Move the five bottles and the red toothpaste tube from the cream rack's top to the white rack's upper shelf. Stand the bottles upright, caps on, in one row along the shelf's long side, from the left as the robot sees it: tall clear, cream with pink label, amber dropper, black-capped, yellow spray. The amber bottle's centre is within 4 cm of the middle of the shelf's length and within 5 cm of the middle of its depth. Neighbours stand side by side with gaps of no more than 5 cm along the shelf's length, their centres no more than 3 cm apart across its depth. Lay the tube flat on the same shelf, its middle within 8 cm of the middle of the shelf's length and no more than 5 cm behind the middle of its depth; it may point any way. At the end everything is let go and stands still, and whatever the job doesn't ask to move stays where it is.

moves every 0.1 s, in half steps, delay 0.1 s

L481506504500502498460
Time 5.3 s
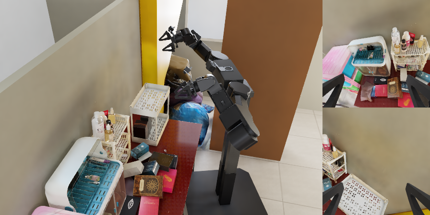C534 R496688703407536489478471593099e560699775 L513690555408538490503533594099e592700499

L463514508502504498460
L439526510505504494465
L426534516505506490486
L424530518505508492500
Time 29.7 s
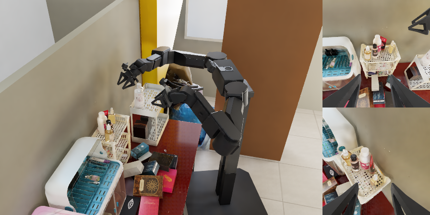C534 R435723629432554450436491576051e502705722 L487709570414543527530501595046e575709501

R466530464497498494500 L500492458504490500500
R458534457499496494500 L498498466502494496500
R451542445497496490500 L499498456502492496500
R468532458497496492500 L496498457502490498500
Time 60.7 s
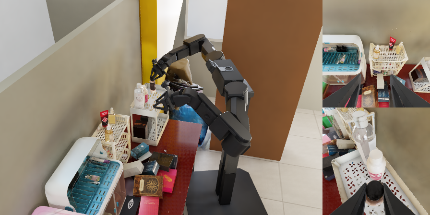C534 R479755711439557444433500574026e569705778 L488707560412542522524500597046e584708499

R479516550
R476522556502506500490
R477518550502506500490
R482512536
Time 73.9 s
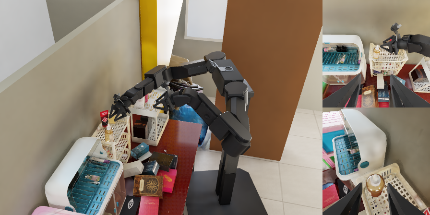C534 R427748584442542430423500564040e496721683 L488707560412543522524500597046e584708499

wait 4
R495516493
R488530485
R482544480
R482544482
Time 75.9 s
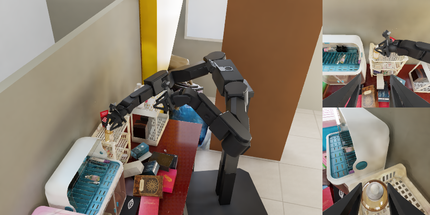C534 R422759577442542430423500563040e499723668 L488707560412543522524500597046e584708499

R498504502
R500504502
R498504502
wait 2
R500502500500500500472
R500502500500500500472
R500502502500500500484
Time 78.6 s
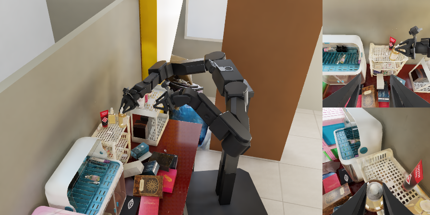C534 R439748603442544432424499565024e498724706 L488707560412543522524500597046e584708499

R541466551496502502490
R552464562
R533468548496500504490
R531470546496504504490
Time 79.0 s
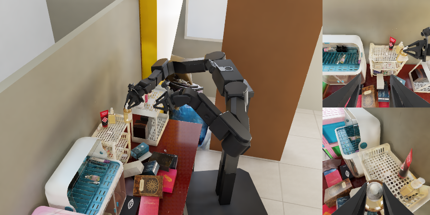C534 R446747612441544433425499566024e500724716 L488707560412543522524500597046e584708499

R541470553496508504490
R556470562496506504490
R535472548498502504490
R534472544497502506490
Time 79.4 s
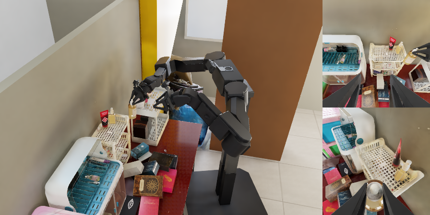C534 R452747622437545437429501571024e504725725 L488707560412543522524500597046e584708499

R537470554497508506490
R549474565497508506490
R531476549497506506490
R534478544498506504490
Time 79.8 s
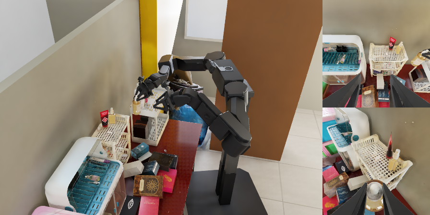C534 R458746632433545441434500575024e508725733 L488707560412543522524500597046e584708499

R537476554496510504490
R547478567497510506490
R531480551497506506490
R534480544498504504490
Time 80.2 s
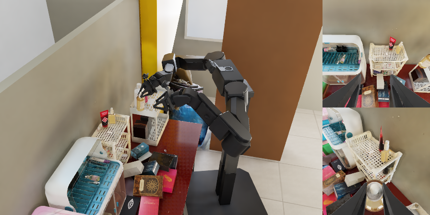C534 R463746642428544447440500580024e513726740 L488707560412543522524500597046e584708499

R536482556498510504490
R543482571498512504490
R529484551500508504490
R529484545499506506490
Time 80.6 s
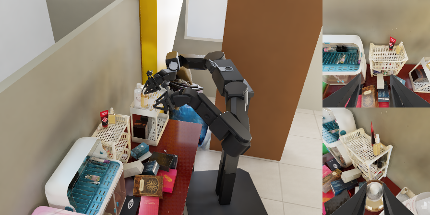C534 R469746653424545452447500585024e518725747 L488707560412543522524500597046e584708499

R532482556497510506490
R541490573500512504490
R527488553500508504490
R527484545498508504490
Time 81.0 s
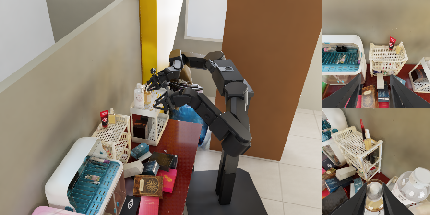C534 R473747663420544459454500589024e524725754 L488707560412543522524500597046e584708499

R528486557498512504490
R534488574500512504490
R522482557499510506490
R519482552497510506490
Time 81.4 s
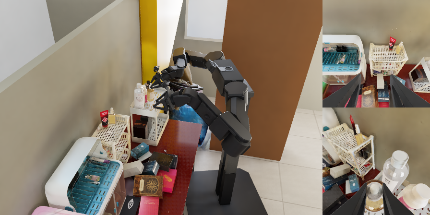C534 R478748674418545466461500592024e532724761 L488707560412543522524500597046e584708499

R522484557497510506490
R526492579500514502490
R518490558500510502490
R511490549500508504490e553492530
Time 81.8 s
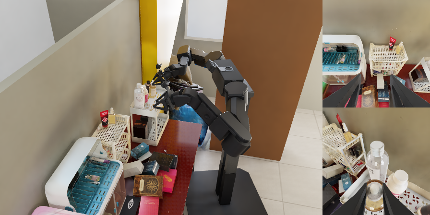C534 R480749684415544471468500595024e540723767 L488707560412543522524500597046e584708499

R510492555498508504490e561488533
R512502582500516502490
R505490565502514504490
R489498549502510504490
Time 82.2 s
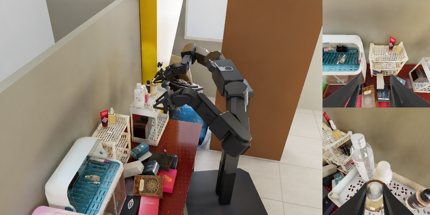C534 R482751697413544478476500597024e552720773 L488707560412543522524500597046e584708499

R476508552500508504490
R473518570502516502490
R460518572504518502490
R457518544500512502490
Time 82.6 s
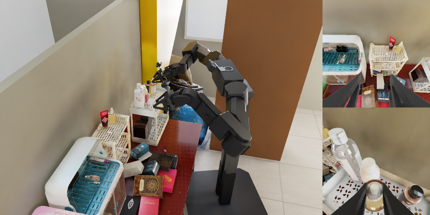C534 R479755705412543482480500598024e557719775 L488707560412543522524500597046e584708499

R458518536500512504490
R465514527500510504490
R475508509
R482506502
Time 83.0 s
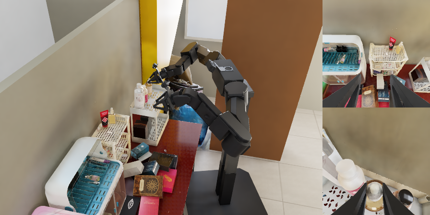C534 R472761712410543489487498599024e556720775 L488707560412543522524500597046e584708499

R486506503498502502490
R488508501
R490506497498502502490
R490504499
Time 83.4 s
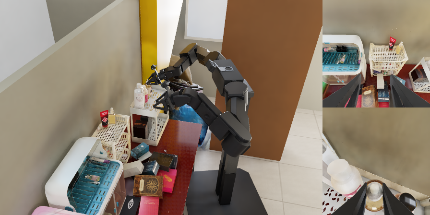C534 R470763713410543490488498599024e555722774 L488707560412543522524500597046e584708499

R490504499
R490504499498502502490
R492500501
R494494495
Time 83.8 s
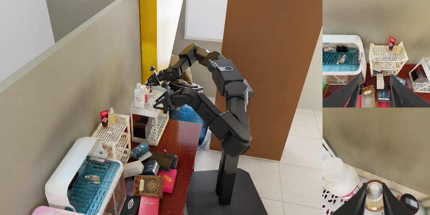C534 R469766713410543492490499599024e554723773 L488707560412543522524500597046e584708499

R496490498
R496488498
R496488498
R496488496
R496488498
R498492498
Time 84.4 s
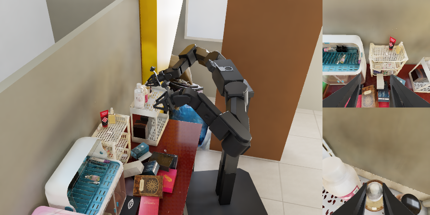C534 R469767713410543492490499600024e554724773 L488707560412543522524500597046e584708499

R498492498
R498492498
R498494498
R498494500
R498494500
R498496500
R498496500
R498496500
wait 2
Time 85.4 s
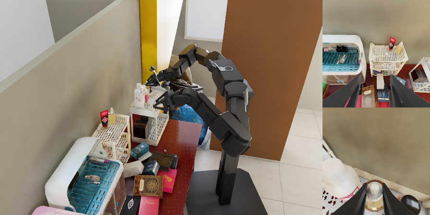C534 R468766713410543491490499600024e554723773 L488707560412543522524500597046e584708499

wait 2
R500506500
R500514498
R502522496
R504530498
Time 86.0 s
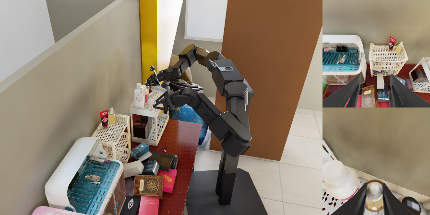C534 R468765712409541491490500599024e553724773 L488707560412543522524500597046e584708499

R506536503
R508540505503502494490
R508538501503500494490
R508534499
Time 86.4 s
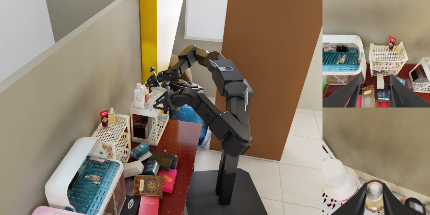C534 R467767712409540491490500599024e553725773 L488707560412543522524500597046e584708499

R508534503
R508534503
R508532501
R508528503
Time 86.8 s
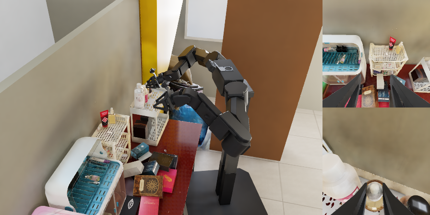C534 R467770712409540491490500599024e552726772 L488707560412543522524500597046e584708499

R508526503
R508526503
R508522503
R508520503
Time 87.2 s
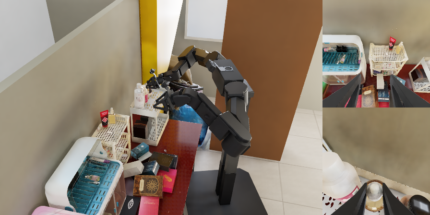C534 R467770712409540491490500599024e552726772 L488707560412543522524500597046e584708499

R508520503
R508520503
R506516503
R504514502
R504512502
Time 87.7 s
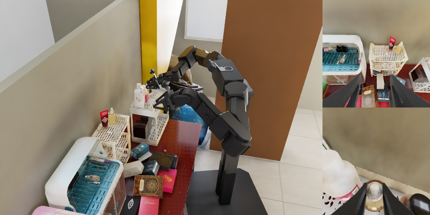C534 R468771712409540491490499599024e552727772 L488707560412543522524500597046e584708499

R504512502
R504512502
R502502502500502496516
R502492502500502496516
R502490500500500498512
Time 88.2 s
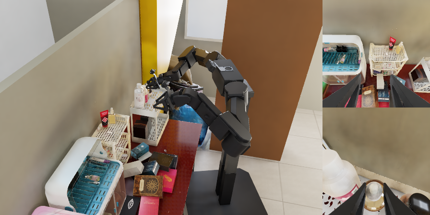C534 R468771713409541492490499600032e552727772 L488707560412543522524500597046e584708499

R503492494
R502492496
R502492496
R502492496
R502490496
R502494498
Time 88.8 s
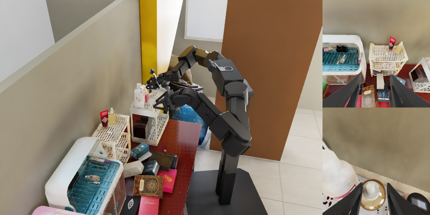C534 R468771713409542492491499600038e552727772 L488707560412543522524500597046e584708499

R502496496
R502496496
R500496498
hold
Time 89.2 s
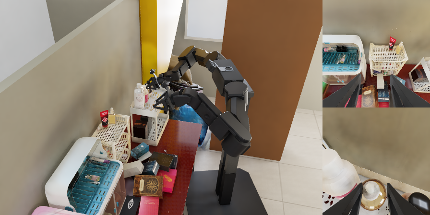C534 R468771712410542492490499600038e552726772 L488707560412543522524500597046e584708499

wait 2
R510480499
R522464498
R528430485500496502500
R525406472500492502500
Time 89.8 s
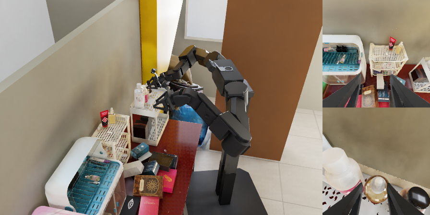C534 R471769711411545491490499599038e553725773 L488707560412543522524500597046e584708499

R504390440499484506500
R488390422500482504500
R468402404498480504500
R460418381498474504500
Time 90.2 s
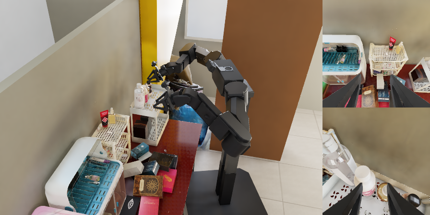C534 R473751702414548485482498598038e550720772 L488707560412543522524500597046e584708499

R458442401500478502500
R453456429500486502500
R453468445500492500500
R464474458500494502500
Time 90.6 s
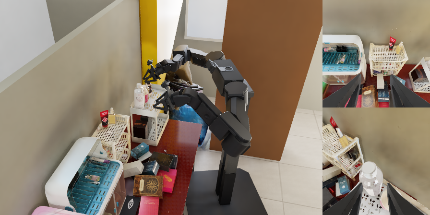C534 R467742683418550472466498594038e536720764 L488707560412543522524500597046e584708499

R463478452500492502500
R455486449500490498500
R447484432498488500500
R459486453498492500500
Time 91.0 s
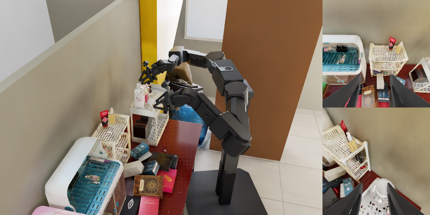C534 R461739672421551465458498591038e528719758 L488707560412543522524500597046e584708499

R460496456498492498500
R453502451500492496500
R447504434500490496500
R459500449498492498500
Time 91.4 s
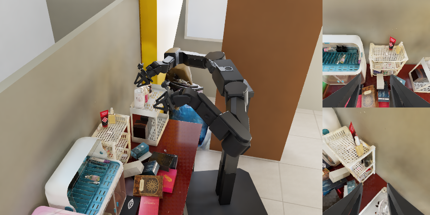C534 R455740662426553459450498587038e521720751 L488707560412543522524500597046e584708499

R456502459498494498500
R450506455498494498500
R444510438498492498500
R459506449498494498500
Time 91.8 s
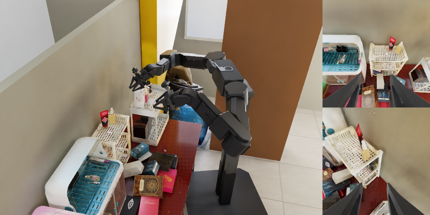C534 R448742652430555454444498583038e514720743 L488707560412543522524500597046e584708499

R456508459498496496500
R451508453498494498500
R444512440500494498500
R459508451
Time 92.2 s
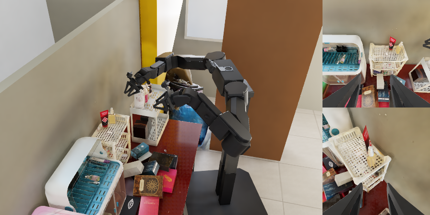C534 R441746642435557449438499578038e509721735 L488707560412543522524500597046e584708499

R458510463498500498500
R457512467
R458516463498500498500
R468512462
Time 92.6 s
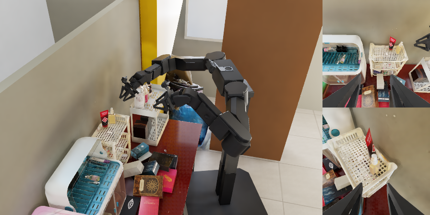C534 R435749634437558448435499576038e504722726 L488707560412543522524500597046e584708499

R470508475
R475504485
R481504486
R483504486
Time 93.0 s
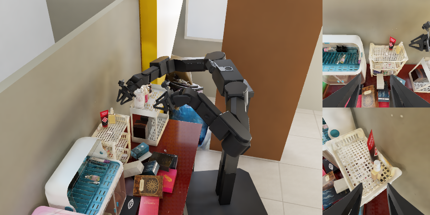C534 R431752630438558447435499576038e502722721 L488707560412543522524500597046e584708499

R486506484
R486508484
R485510486
R485512486
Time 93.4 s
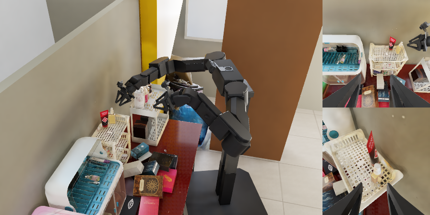C534 R430753628438558447435499576038e501723719 L488707560412543522524500597046e584708499

R489508491
R493504491
R495502493
R495502493
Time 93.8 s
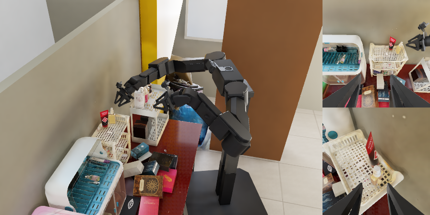C534 R428753628438558447435499576038e501723718 L488707560412543522524500597046e584708499

R495502493
R497502494
R499498494
R498500498
hold
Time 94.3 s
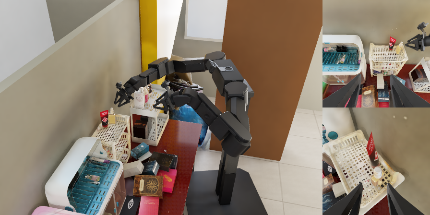C534 R428753627438558447435500576038e501723717 L488707560412543522524500597046e584708499

hold
hold
hold
hold
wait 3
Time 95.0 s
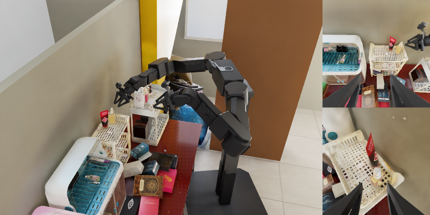C534 R428753627437557447435500576038e500723717 L488707560412543522524500597046e584708499

hold
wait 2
R488510495
R479522490
R473532487
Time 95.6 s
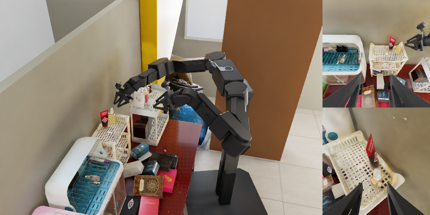C534 R427754626437557447435500576038e500723716 L488707560412543522524500597046e584708499

R475534491
R478528496
R484524500
R488520499
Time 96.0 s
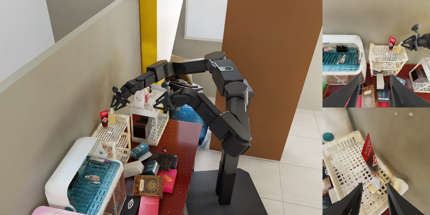C534 R422758623437557446435500576038e499725711 L488707560412543522524500597046e584708499

R490518497
R492518495
R492518495
R492518495
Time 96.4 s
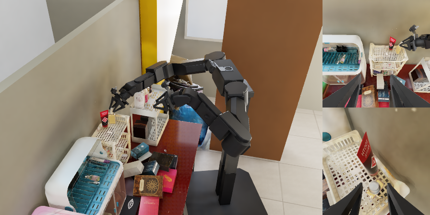C534 R420761622437557447435500576038e499726708 L488707560412543522524500597046e584708499

R492518497
R496514500
R498510502
R500506502
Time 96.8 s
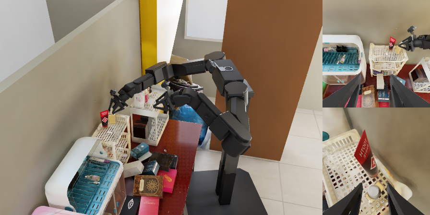C534 R419762621437557447436500577038e498726706 L488707560412543522524500597046e584708499

R502504502
R502504500
R502504500
hold
hold
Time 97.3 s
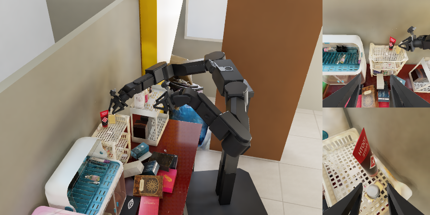C534 R419763622437557447436500577038e498726706 L488707560412543522524500597046e584708499

hold
hold
R500500500500498500470
R500498500500498500470
R498498504500500500483
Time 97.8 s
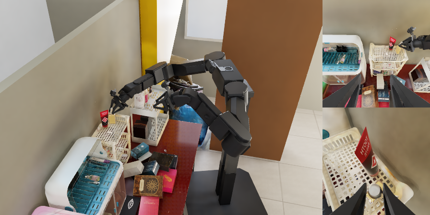C534 R420763621438557446435500576023e498726706 L488707560412543522524500597046e584708499

R498498504500502500490
R498498504500502500490
R500498502500500500490
R500486500
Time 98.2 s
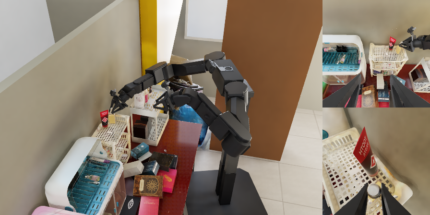C534 R419763622437557447435500576020e498726706 L488707560412543522524500597046e584708499

R498474500
R498454500
R496436500
R498400502
R502376502495498506490
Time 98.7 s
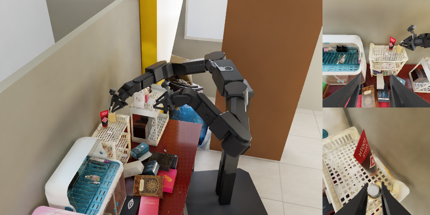C534 R420760622439560449435500576020e498723707 L488707560412543522524500597046e584708499

R506360523495496508490
R509364547495498506490
R516384578496498504490
R527402589496498504490
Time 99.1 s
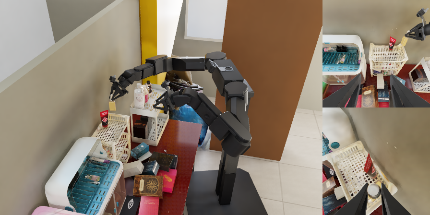C534 R422739626440560447434500575020e499714713 L488707560412543522524500597046e584708499

R531434588496498504490
R534454576495496506490
R535466566498496504490
R526474543
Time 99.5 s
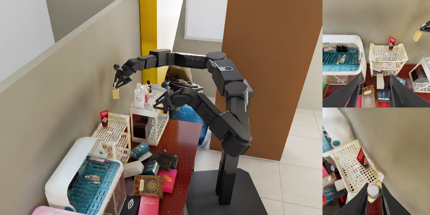C534 R426730643440559446433500574020e505711728 L488707560412543522524500597046e584708499

R523480547
R530484555498496502490
R534484574
R520486560
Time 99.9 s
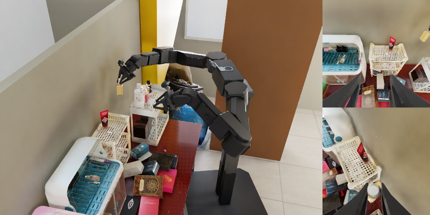C534 R431727652441558444431499572020e510710737 L488707560412543522524500597046e584708499

R525494551496498500490
R535498552496494500490
R537498570
R519496564
